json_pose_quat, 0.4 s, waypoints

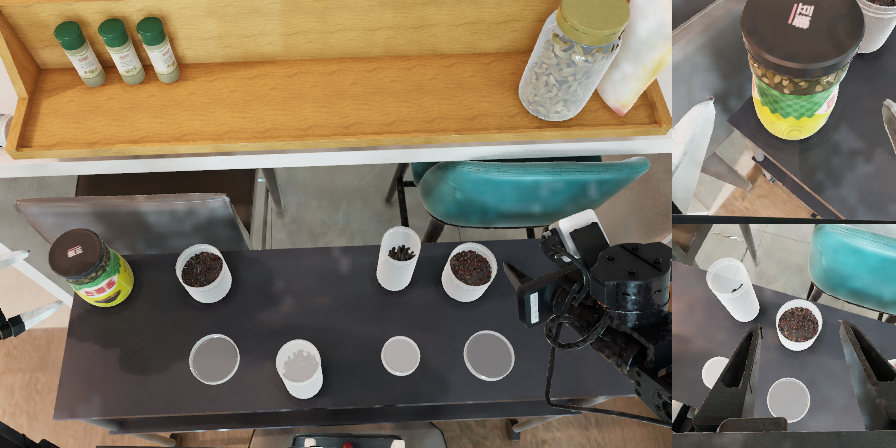R 278 -213 136, 75 32 -58, 39 -92 0, 52. L 301 476 -13, 61 -68 -40, -75 -66 0, 100. Camera 6 15 776, 45 1 -89, 2 -100 -1
{"right": {"position": [0.278, -0.213, 0.136], "rotation": [0.092, -0.872, -0.175, -0.448], "gripper": 0.052}, "left": {"position": [0.301, 0.476, -0.013], "rotation": [0.224, 0.763, -0.343, 0.500], "gripper": 0.100}}

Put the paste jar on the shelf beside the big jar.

{"right": {"rotation": [0.092, -0.872, -0.175, -0.447]}, "left": {"position": [0.337, 0.431, -0.036], "rotation": [0.226, 0.759, -0.350, 0.500], "gripper": 0.101}}
